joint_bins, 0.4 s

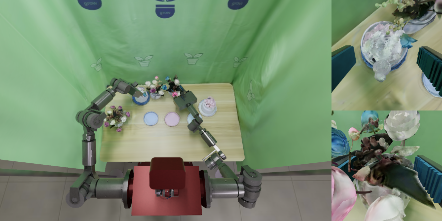R joints 132 -101 52 45 -23 -10 -138, 651 -77 122, 86 46 -20, 47 -88 -1, 67. L joints -31 93 -127 54 27 51 8, 615 204 156, 31 -26 -91, -62 -78 1, 74. Camera 38 14 1246, 37 -1 -93, 0 -100 1

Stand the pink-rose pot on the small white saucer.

134 144 100 152 147 107 139 151 128 128 128 128 128 128 128 255
